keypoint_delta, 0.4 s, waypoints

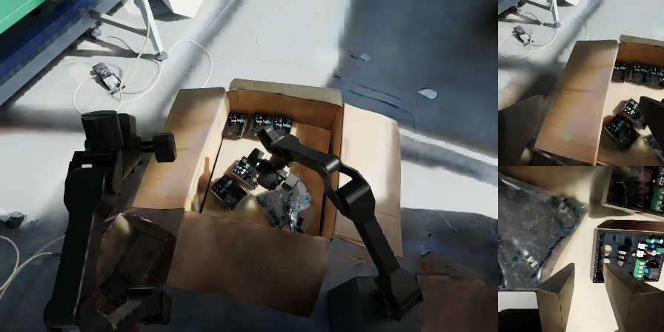R 47 953 476, -23 97 5, -81 -22 55, 25. L -266 580 394, -2 62 79, 100 -2 4, 86. Camera 1061, -2 88 48, 100 2 0

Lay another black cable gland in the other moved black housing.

R570512411604475438584519427 L500500500
